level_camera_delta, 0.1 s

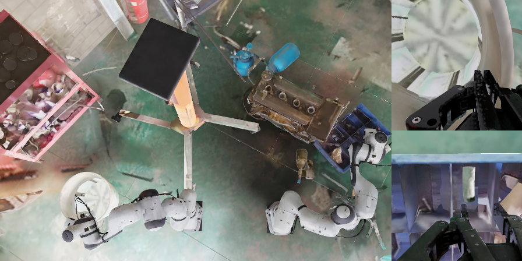R 821 2388 391, 0 100 -1, -78 -1 -63, 37. L -896 2258 -65, -4 98 20, 30 20 -93, 8. Camera 2567, -10 97 22, 99 10 0

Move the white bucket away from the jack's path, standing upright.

R500500500500500500499 L478501475500495499492
